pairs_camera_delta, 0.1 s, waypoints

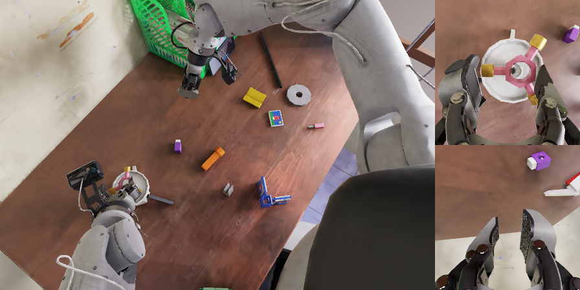R -91 -157 873, -29 68 68, 3 71 -70, 25. L -246 108 732, -24 -32 92, 87 -49 6, 58. Camera 903, 0 -36 -93

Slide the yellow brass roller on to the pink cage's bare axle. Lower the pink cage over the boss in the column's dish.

R: position x=+1 y=+0 z=+0 rotation rx=+0.2 ry=-0.6 rz=-0.6 grip=+1 | L: position x=-2 y=+2 z=+1 rotation rx=+0.2 ry=-0.4 rz=+0.1 grip=-40
